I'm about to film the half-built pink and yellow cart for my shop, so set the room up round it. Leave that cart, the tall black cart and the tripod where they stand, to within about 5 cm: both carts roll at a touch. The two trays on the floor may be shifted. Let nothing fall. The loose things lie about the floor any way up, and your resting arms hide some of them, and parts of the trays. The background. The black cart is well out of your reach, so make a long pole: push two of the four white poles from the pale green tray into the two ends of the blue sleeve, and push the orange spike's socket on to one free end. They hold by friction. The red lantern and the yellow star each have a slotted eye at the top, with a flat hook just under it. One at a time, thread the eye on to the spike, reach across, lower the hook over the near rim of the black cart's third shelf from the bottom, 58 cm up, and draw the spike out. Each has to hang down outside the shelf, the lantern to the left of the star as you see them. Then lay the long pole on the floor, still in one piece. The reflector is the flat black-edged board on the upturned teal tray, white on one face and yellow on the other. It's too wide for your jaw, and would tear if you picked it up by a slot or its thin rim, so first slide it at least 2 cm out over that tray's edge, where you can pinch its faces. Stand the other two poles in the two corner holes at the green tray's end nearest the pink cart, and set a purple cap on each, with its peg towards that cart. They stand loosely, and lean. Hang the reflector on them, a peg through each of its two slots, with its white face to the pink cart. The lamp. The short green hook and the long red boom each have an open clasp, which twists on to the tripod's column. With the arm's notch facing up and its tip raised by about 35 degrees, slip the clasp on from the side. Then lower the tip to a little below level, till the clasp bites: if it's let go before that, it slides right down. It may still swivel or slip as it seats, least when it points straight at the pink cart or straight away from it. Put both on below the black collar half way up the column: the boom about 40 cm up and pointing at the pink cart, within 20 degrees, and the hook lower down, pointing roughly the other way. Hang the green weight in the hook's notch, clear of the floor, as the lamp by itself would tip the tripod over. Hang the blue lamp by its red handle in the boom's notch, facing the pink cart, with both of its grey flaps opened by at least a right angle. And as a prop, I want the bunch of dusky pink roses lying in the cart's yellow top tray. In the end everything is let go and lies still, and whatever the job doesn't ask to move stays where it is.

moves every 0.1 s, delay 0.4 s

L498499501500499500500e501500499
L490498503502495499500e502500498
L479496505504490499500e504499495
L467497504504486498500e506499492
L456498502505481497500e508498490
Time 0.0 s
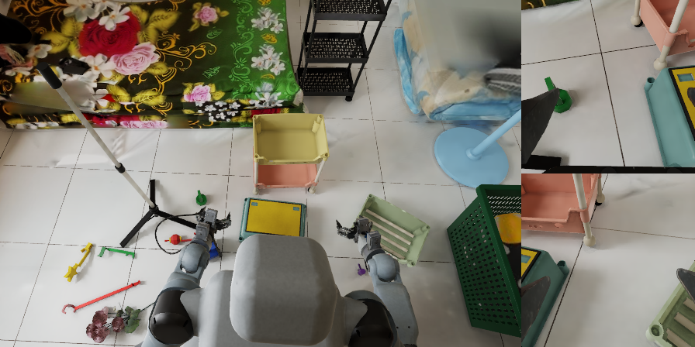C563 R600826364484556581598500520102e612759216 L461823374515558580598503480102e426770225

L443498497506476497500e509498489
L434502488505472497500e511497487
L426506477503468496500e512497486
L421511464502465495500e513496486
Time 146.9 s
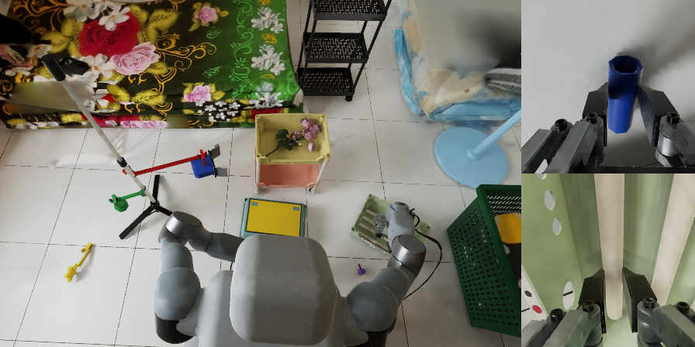C563 R667880339522594472553512584015e623748299 L506882292496592462590486458024e436755327

R487452506504495502490 L518451512503495487490
R486453503506493502490 L522453515504494484490
R478461499508488504490 L523454517505493483490
R470469500510484505490 L523454516505493483490
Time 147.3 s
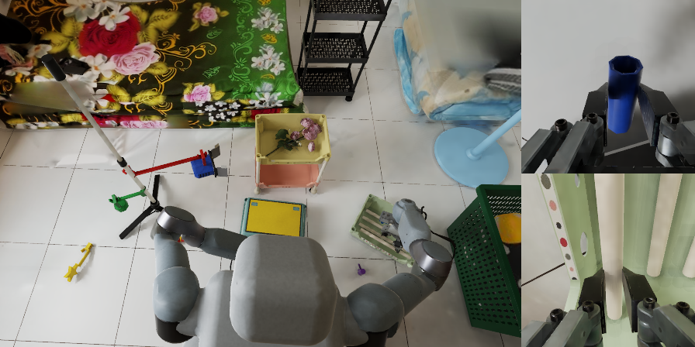C563 R668864337522593471554513583015e634738291 L506868294500593463590484460024e429750329

R470477496509484505490 L521457514504494484490
R472481495508486504490 L520461513503495486490e471492483
R478485497507489503490 L515469512503495489490e477496484
R480485496507489503490 L516469511503495488490
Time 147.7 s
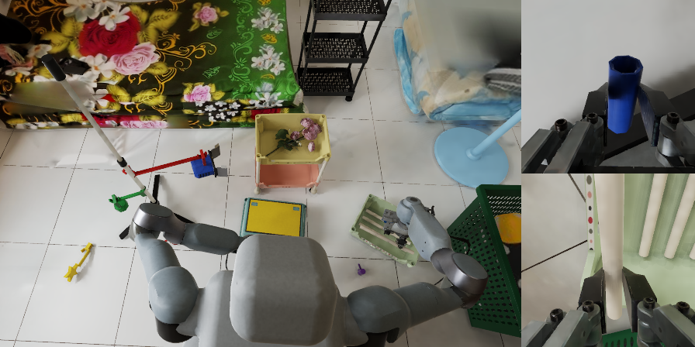C563 R662848337522597487539504592015e646724277 L515849301527592471588464468024e414742326

R479484495507488503490 L517467511503495487490
R481484494506490503490 L515470511503495489490
R480485495506489503490 L514470511503495489490
R480483495507488503490 L516467512503495488490
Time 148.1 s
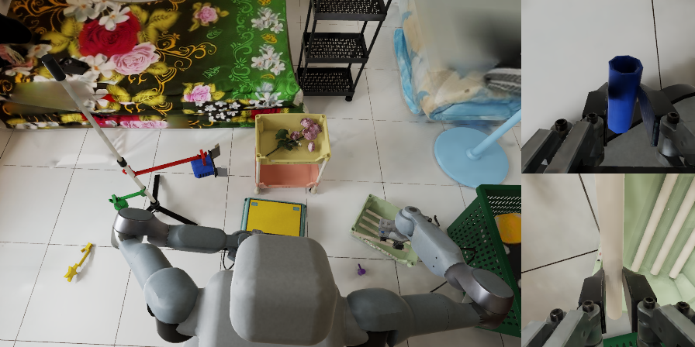C563 R653842336519598501522495597015e650714266 L521838306544587478583451472024e405738321

R482485495507490503490 L514470511503496489490e485499483
R482485494507490503490 L514470511503496489490e486501482
R480484494507488503490 L515468511503494487490
R482485494506489503490 L514470512503495489490
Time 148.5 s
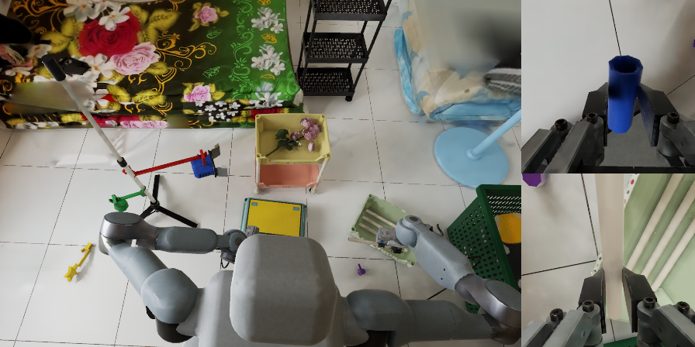C563 R647836335514598511509487599015e651707258 L526828311557581485577441476024e399735316

R482485494506490503490 L513470510503496489490
R482484494507489502490 L516466513504495488490
R483486494506490502490 L513471511503495489490
R481486493506490503490 L514470511503495489490
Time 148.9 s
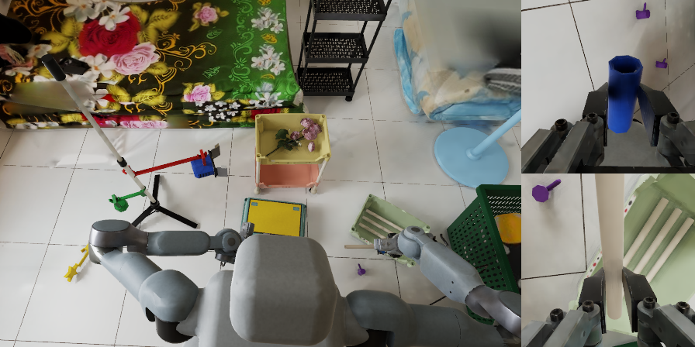C563 R639830333507597523495478597015e651698251 L531817315569572492569431478024e394735311

R481483494507489503490 L514468513503495488490
R483485493506490503490 L513470511503496489490e496506488
R483486494506490503490e496478494 L512471511503495489490e497508488
R482484494507488502490e495477495 L514467512503494488490
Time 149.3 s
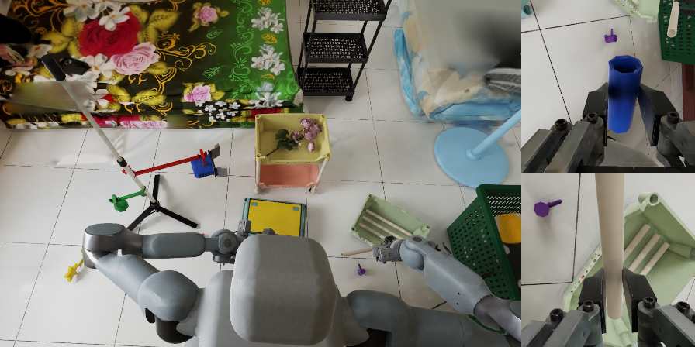C563 R631824332499594534480466592015e650690245 L538804321581558502557421479024e391734307

R484486494506489502490 L513470511503495489490
R482486494506490503490 L513470511503496489490
R482484494507489503490 L514468512503495488490
R484485493506490502490 L513470511503495489490
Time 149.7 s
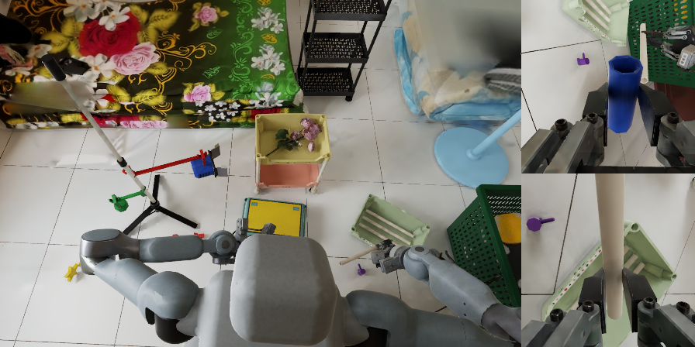C563 R625818331490590541468458585015e649683242 L543794325588546509547414479024e390736304

R484486494506491502490 L514470510503496489490e505514494
R481484494507489503490 L515467512504495488490e507517494
R484486494506490503490 L513470512503495489490
R485486494506490502490 L512472512503495489490
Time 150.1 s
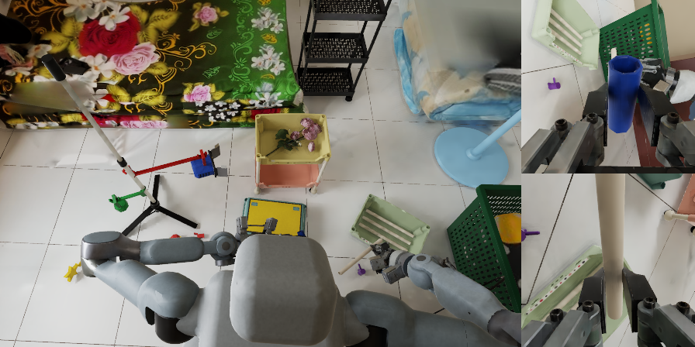C563 R617812329479585548457448573015e646676239 L549782331594530518533408478024e391739302

R483484494507489502490 L513468514503495488490
R484486494506491503490 L512472512503495489490
R482484494507489503490 L507485507502497494490
R477480493509486503490 L502496502
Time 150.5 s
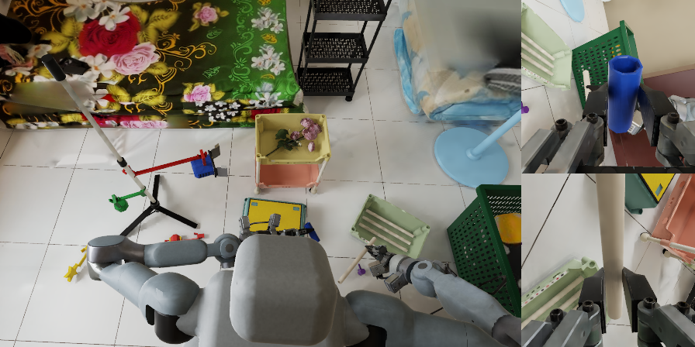C563 R609805327468579552448439560015e645671237 L554770336596514526520405476024e394744302

R475478492509485504490e496488502 L500498501
R475478492509485504490e497490503 L500497501
R476478492510484503490 L500497501
R476477493510484504490 L500497501
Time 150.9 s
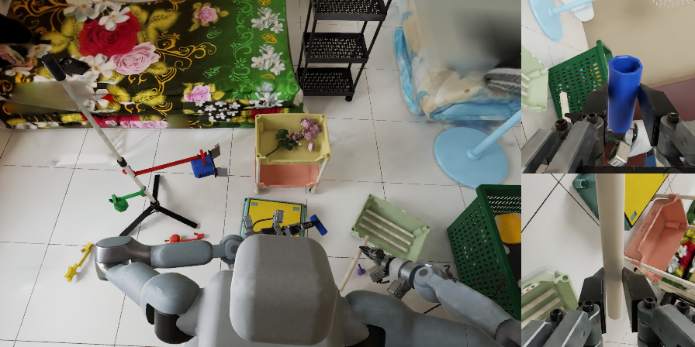C563 R601799326456572554442431545015e643668236 L557765338595506529514404475024e396747302

R476478494510485504490
R478478495510485503490
R477477495511485503490
R477476496511485504490
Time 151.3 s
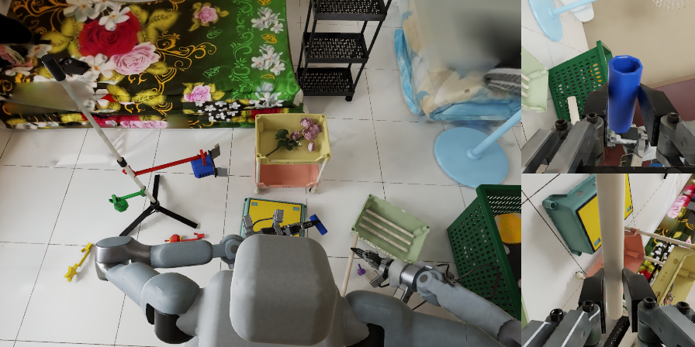C563 R589790322439561551440423521015e642666236 L557765338595506529514404474024e396747302

R478478496510486504490
R482482498508488503490
R486485499507491502490
R492491501504495501490
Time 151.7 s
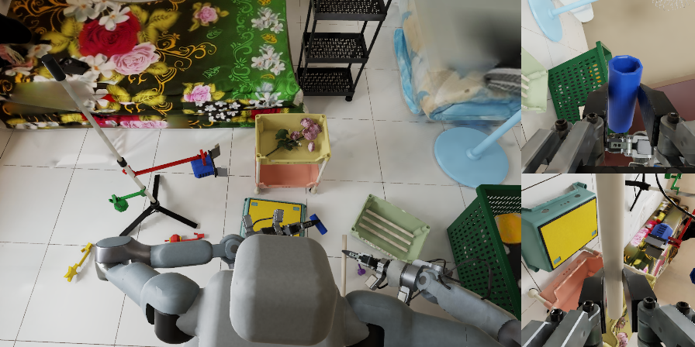C563 R578780319426551544442419496015e642666236 L557764338595506529514404474024e396747302

R493493501504496501490e501499504
R492492499504495501490e501500504
R492493498503495501490
R493493499503496501490
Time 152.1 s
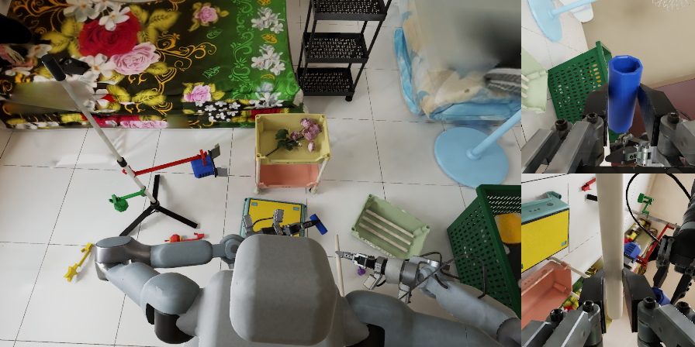C563 R572775318419544538446418482015e643667236 L557764338595506529514404474024e396747302

R493494500503496501490
R494494500503496501490
R494493501503496501490
R495494501502497501490
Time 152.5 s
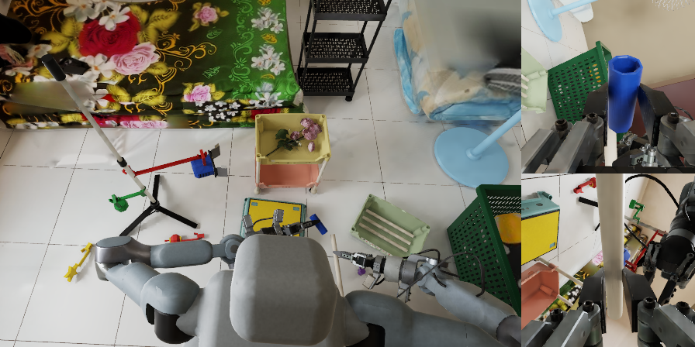C563 R569772317416542535449418475015e643667237 L557764338595506529514404474024e396747302

R497496501
R499498501
hold
hold
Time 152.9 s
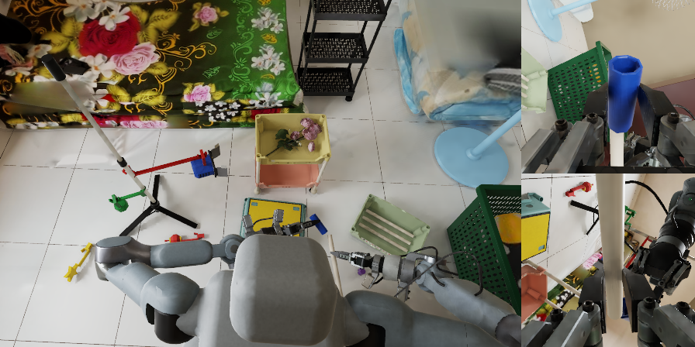C563 R567770316414539531451418470015e644668237 L557764338595506529514404474024e396747302

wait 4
L501501498499501501490
L503502496499503501490
L504502496
L504503497
L504503497
L505504498
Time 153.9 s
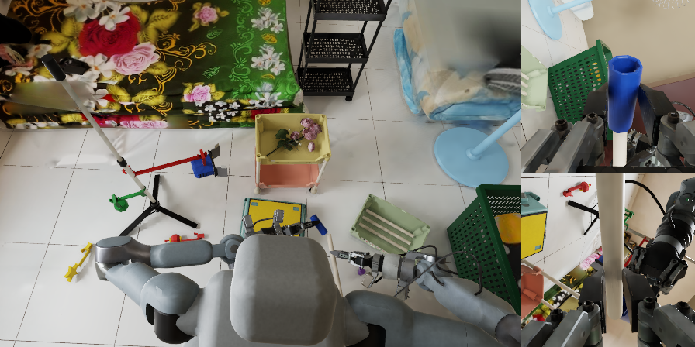C563 R566770316413539531452418469015e644668237 L557765337596507527514404475024e396747302

L506504500
L507504501
L507503501
L507503500499506502490
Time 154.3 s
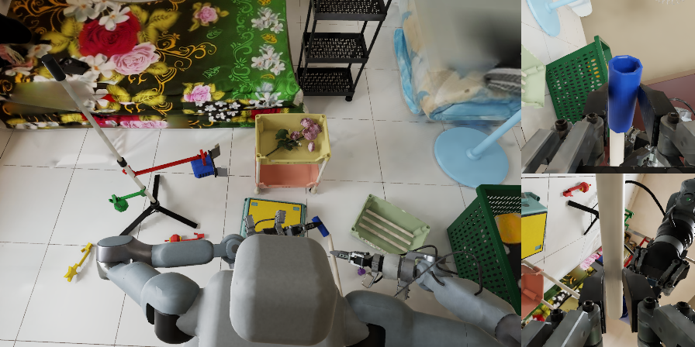C563 R566770316413539531452418469015e644668237 L559764336596506527513404474024e397748303

L507503500498511503490
L507501501498514504490
L507501501499515504490
L507501500499515504490e508495515
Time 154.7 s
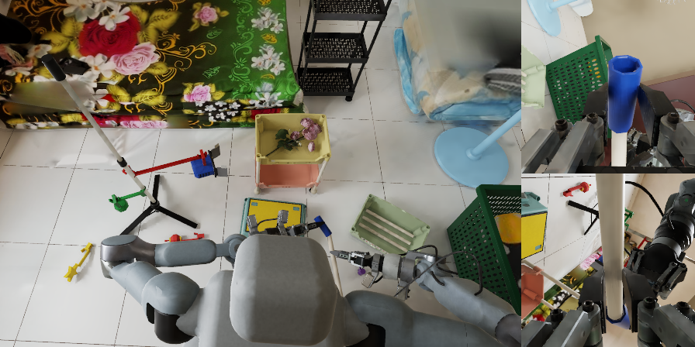C563 R567770316414539531452418469015e644668237 L562765337597508522514404475024e399747306

L506502500498514503490e510497515
L506502500498514503490
L506502501499514504490
L505502501499512504490
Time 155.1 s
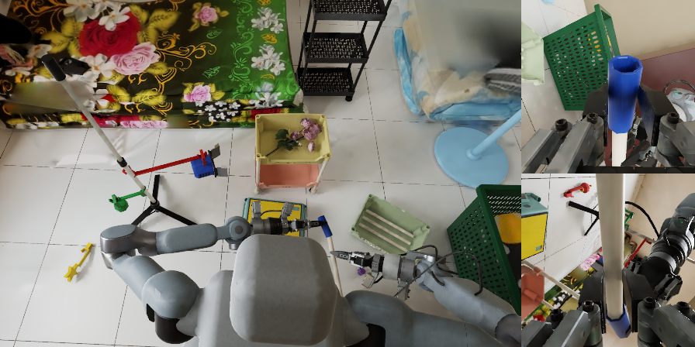C563 R566770316413539531452418469015e644668237 L563766336599513503514404475024e401744312

L505503500499510503490
L503503497499506502490
L501504495
L500504494e498492504
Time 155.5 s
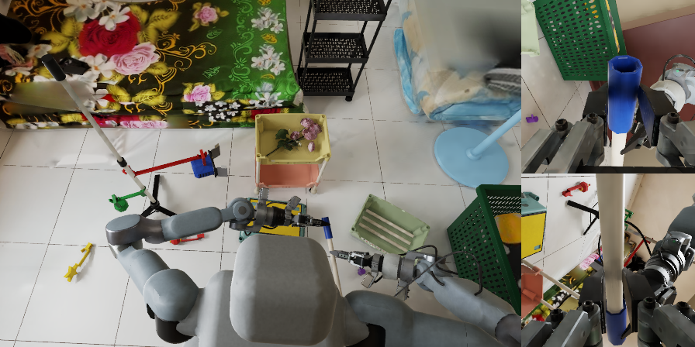C563 R566769317413539531452418469015e644668237 L565766335597518483513404475024e405742318

L500504491e498491504
L500505488
L501504488
L501504487
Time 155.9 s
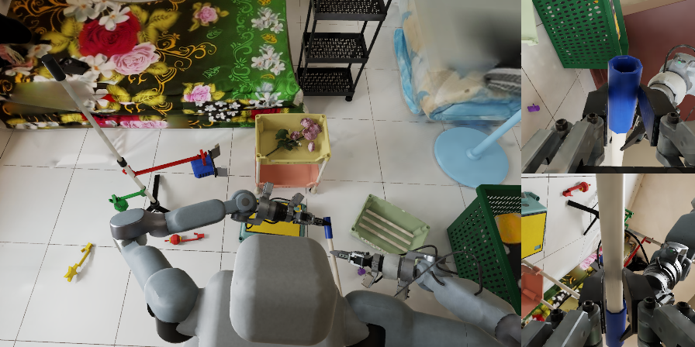C563 R566770316413539531452418469015e644668237 L566766335596519479513404474024e407740321

L501505486
L501504487
L501504486e499495503
L502504487e499494504
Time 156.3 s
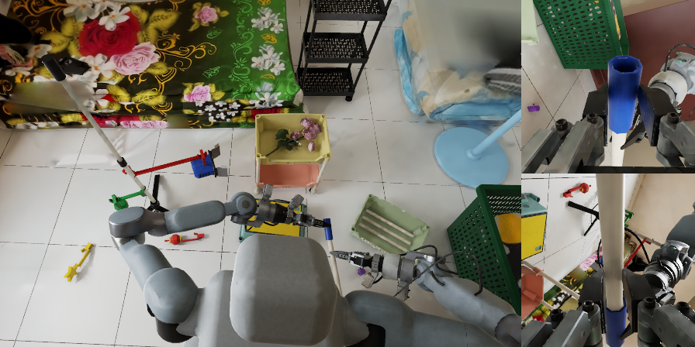C563 R566770316413539531452418469015e644668237 L566767333596519479514404474024e407739322

L501504488
L501504487
L501504486
L501504486
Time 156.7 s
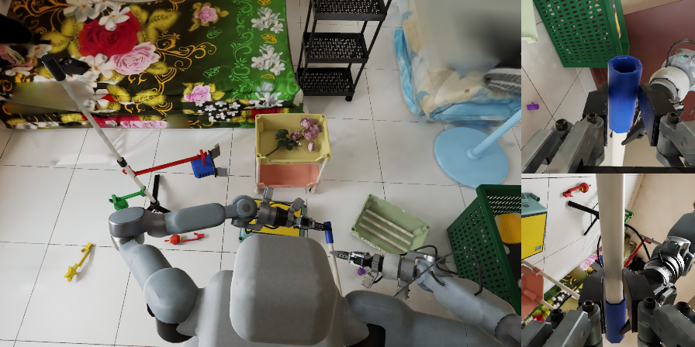C563 R566770316413539531452418469015e644668237 L566768330596519479514404474024e406739322

L502505483
L502505481
L502505480
R499498501 L500500500500500500490
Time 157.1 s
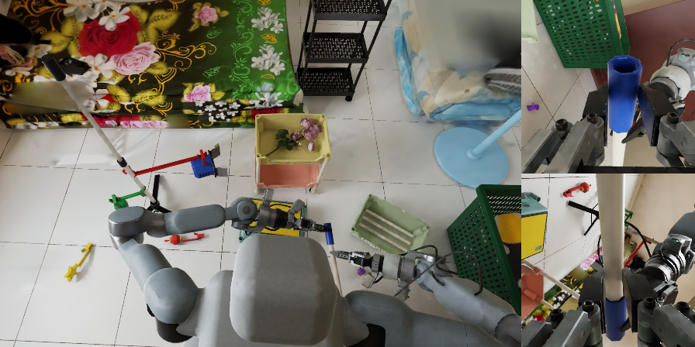C563 R566770316413539531452418469015e644668237 L566768330596519481514404474024e406738322

R499498502 L500500500
R499498502 L500501498
L500502497
L500502496
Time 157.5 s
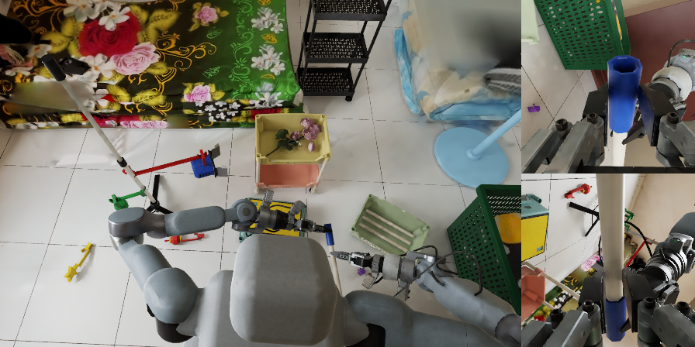C563 R567770316414540531452418470015e644668237 L567768330596519482514405474024e406739322

R500499500 L500502496
R500500500 L501502496
R500500500500500500524 L501502496
R500500500500500500524 L500502496
R500500499500500500521 L500502496
R500501498499500500506 L500502498
R500501498 L501502499
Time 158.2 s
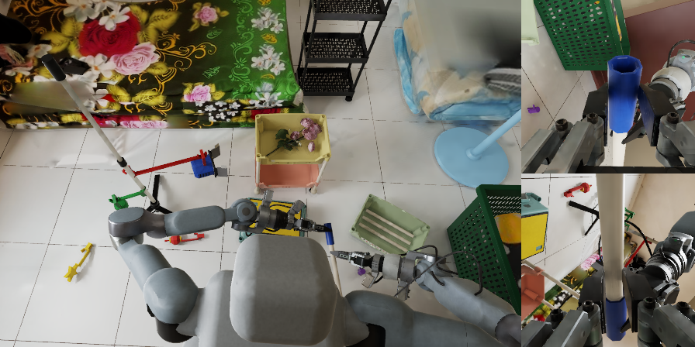C563 R567770317414539531452418469024e644669237 L566768330596519482514405474024e406738322

R500502497 L501502499
R500502497
R500502498
R501502498
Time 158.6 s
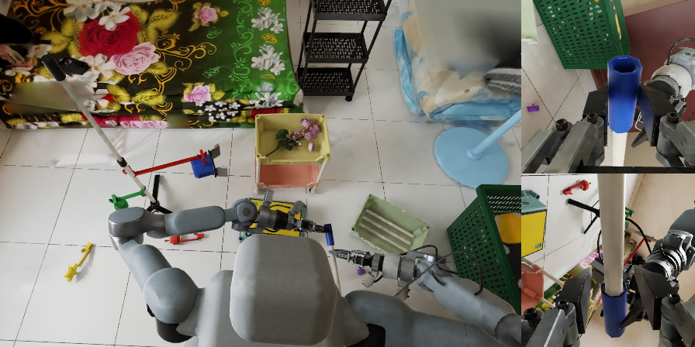C563 R566769317414539532452418469037e644668237 L567768329596519481514404474024e406739322

R510496494
R518491491500499499500
R522492491
R514497494
R511497495
R510495494
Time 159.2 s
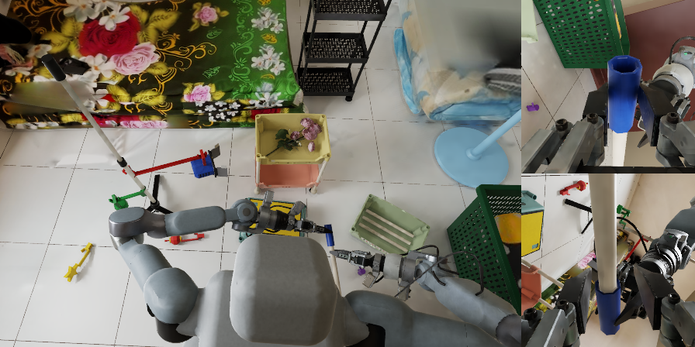C563 R570766315413538531453418468037e642666236 L567768329596519481514404474024e406739322

R511495494
R509497495
R508497495
R508497495
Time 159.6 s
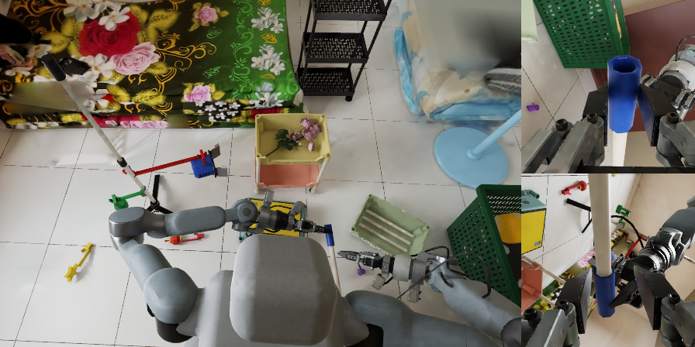C563 R574764314413538531452418468037e640663235 L567768329596519481514404474024e406739322

R508498495
R508498496 Le499495503
R506499496 Le499495503
R504501497
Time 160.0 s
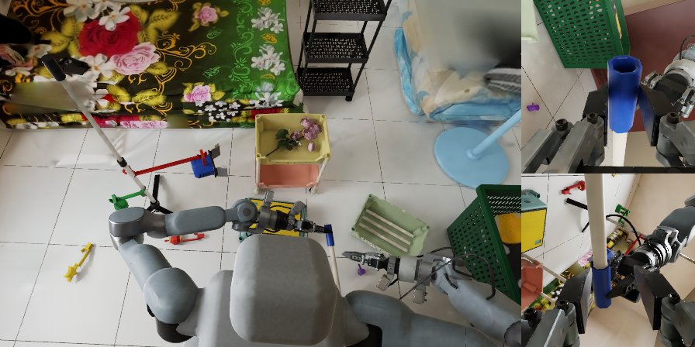C563 R576762313413538531452418468037e639661233 L567768329596519481514404474024e406738322

R502502497
R502502497
R502502498
R502502498
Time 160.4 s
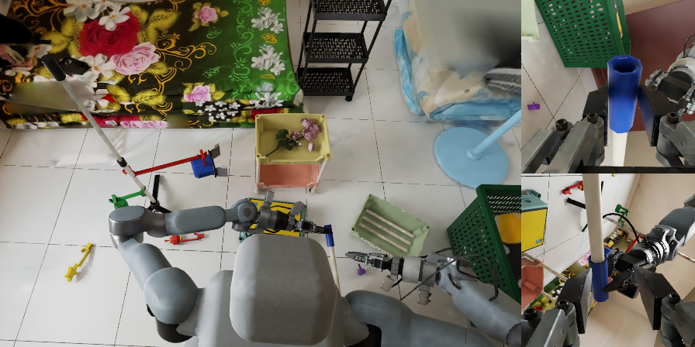C563 R577761313413539531452418468037e638659232 L567769329596520481514405474024e406738322

R502501498
R501501498
R501501498
R501502499
R501502499
R501501499
R501501498
R501502498
R501502499
R501501499
R501501499
R501502498
R501502498
R501501499
R501501499
R501502499
R501502498
R501501498
R501501499
R501501499
R509488503500500500492
R517475508500500500492
R524469513500500499494
R524468513
R524468513
R523468513
R515482508
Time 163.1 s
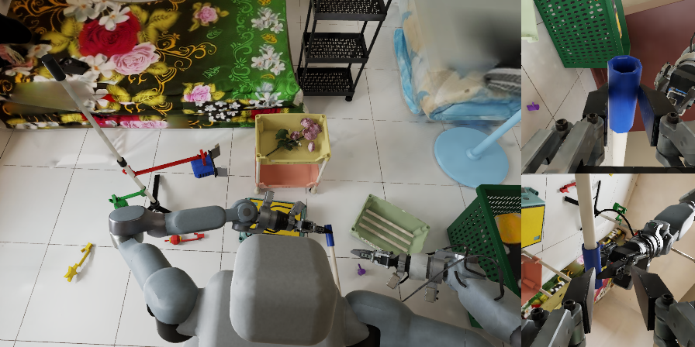C563 R583751316413538530453418469030e635656231 L567768329596519481514404474024e406738323

R507495503
hold
hold
hold
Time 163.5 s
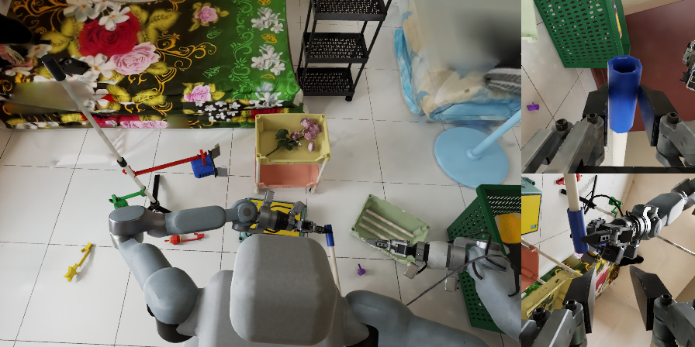C563 R590741320413539531452418468030e633654229 L567768329596519481514404474024e406738323

R503505499500500499500e501501500
R511518501500500496500e505508501
R523536503500500492500e512517504
R535554505500500487500e518526507
R545569507499499484500e521534510
R553582509499498481500e524543515
